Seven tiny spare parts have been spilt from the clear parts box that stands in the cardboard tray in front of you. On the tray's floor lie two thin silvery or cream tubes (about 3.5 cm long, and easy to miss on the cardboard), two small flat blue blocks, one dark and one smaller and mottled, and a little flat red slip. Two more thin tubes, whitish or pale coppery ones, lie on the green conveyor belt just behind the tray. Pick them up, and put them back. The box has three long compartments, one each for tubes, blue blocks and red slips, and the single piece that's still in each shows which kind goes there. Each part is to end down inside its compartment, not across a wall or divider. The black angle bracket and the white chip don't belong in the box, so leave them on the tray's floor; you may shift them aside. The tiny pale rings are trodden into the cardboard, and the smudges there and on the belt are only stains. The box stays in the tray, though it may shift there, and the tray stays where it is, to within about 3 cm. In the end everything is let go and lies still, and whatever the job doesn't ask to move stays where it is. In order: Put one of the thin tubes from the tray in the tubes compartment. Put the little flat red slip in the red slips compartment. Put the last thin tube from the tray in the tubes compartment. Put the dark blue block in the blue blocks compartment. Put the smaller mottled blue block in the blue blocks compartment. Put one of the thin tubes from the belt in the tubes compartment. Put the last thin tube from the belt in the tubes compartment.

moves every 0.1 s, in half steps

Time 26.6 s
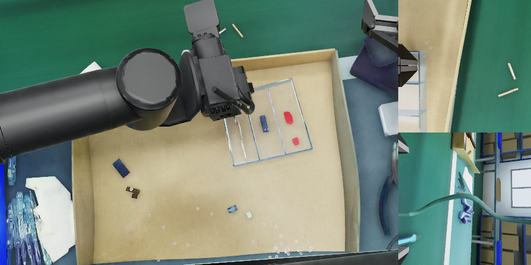C577 R549682338475527593597501525107e577647204 L482707295501600500597499523003e413615263

L500510496498502500509
L500506496500502502505
L500504496
L500502498
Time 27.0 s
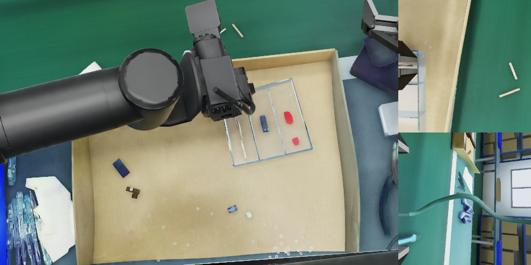C577 R549682338475527593597501525107e577647204 L482708295500600500597500522009e413615263

L500502496
L500502496
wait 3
L500484500
L500466500
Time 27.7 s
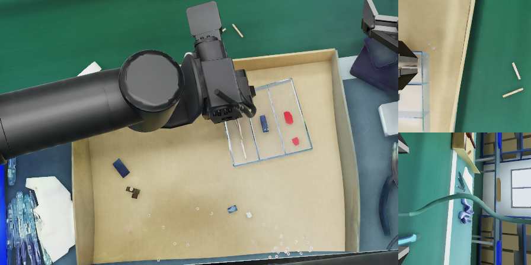C577 R549682338475527593597501525107e577647204 L482706294499600499598501522008e412614262

L473464489500492498500
L448472475500484498500
L420486454500478500508
L409492441500474498508
